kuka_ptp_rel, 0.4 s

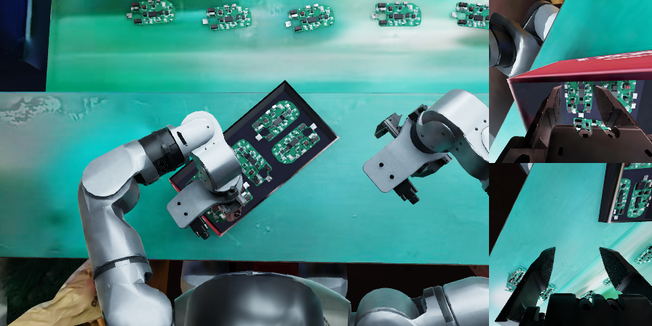R joints -110 -88 112 -8 21 -17 71, 224 -201 132, -11 13 -99, 77 64 0, 65. L joints -73 34 -77 10 24 -85 -69, 145 71 24, -34 4 -94, 76 59 -26, 46. Camera 154 -2 849, 8 4 -100, 0 -100 -4

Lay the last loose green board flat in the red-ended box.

R: GRIP(65.8)
L: PTP_REL {A1 -0.19, A2 0.08, A3 -0.36, A4 -0.15, A5 -0.09, A6 0.19, A7 -0.09}
L: GRIP(57.9)
